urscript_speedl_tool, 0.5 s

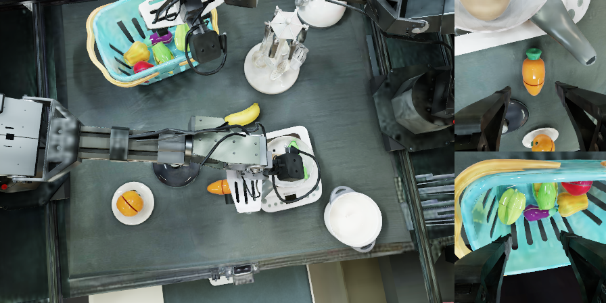R -106 564 344, -27 96 11, -87 -19 -46, 56. L 11 641 24, -11 98 -16, 10 -15 -98, 51. Camera 712, 0 99 14, 100 0 0

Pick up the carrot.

speedl(in_tool([-0.002, -0.002, 0.001, 0.00, 0.00, 0.01]), a=5) # right
rq_move(31) # right
speedl(in_tool([-0.001, 0.001, 0.001, -0.01, 0.00, 0.01]), a=5) # left
rq_move(47) # left
